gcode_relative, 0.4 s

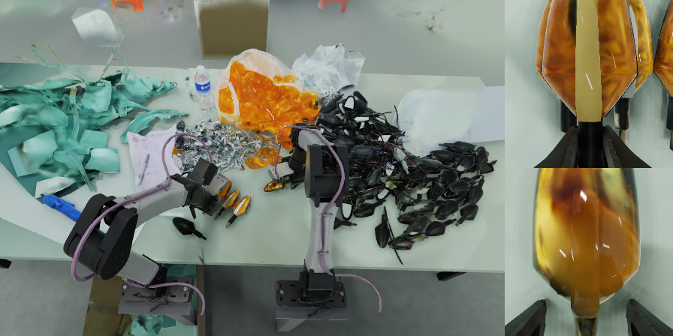R 400 -187 16, -8 13 -99, 89 45 -2, 54. L 269 91 62, 31 -17 -94, -53 -85 -2, 15. Camera -163 -43 901, 57 0 -82, 3 -100 2

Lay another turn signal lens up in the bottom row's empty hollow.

T1 G91 G1 X-0.9 Y-0.2 Z0.2 A-0.1 B-0.1 C0.2 S12.2
T2 G91 G1 X-0.2 Y0.1 Z-3.8 A0.0 B0.1 C0.1 S0.0
